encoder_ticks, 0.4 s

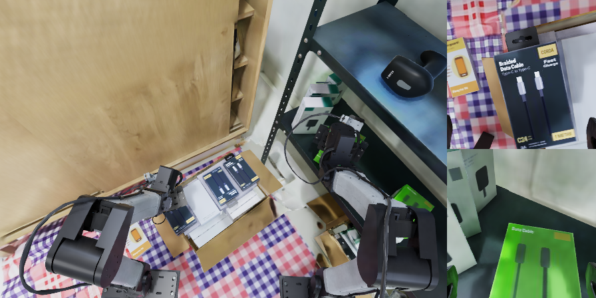R joints -2 94 48 18 27 8, 447 -343 538, 76 -49 -42, -50 -86 9, 97. L joints -11 92 28 -12 -11 -34, 253 231 356, 28 13 -95, 41 -91 -1, 98. Camera -8 31 1226, 49 1 -87, 4 -100 2
2026,3120,2598,2247,2357,2140,97,1918,3095,2371,1912,1928,1657,98

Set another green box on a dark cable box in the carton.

2007,3189,2624,2280,2359,2126,98,1930,3079,2351,1916,1935,1682,98
